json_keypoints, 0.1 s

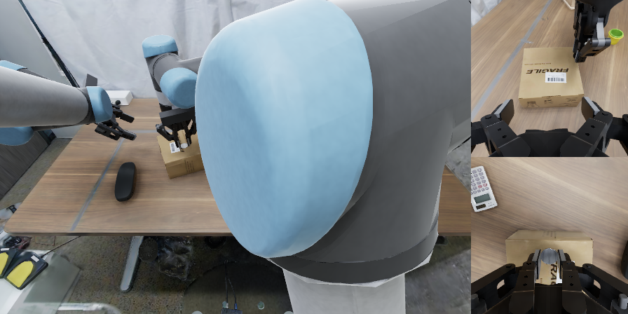R 534 191 149, 0 -1 -100, -38 92 0, 22. L 551 344 192, 25 -66 -71, -93 -36 0, 85. Camera 10 24 622, 69 0 -72, -1 -100 -1
{"right": {"points": [534.1, 191.7, 268.5, 541.8, 171.7, 148.6, 525.8, 210.1, 148.4]}, "left": {"points": [520.3, 422.7, 277.2, 501.9, 324.6, 192.5, 599.7, 362.5, 192.2]}}

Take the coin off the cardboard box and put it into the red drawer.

{"right": {"points": [535.1, 191.2, 270.8, 538.8, 181.3, 150.8, 531.1, 200.0, 150.8]}}
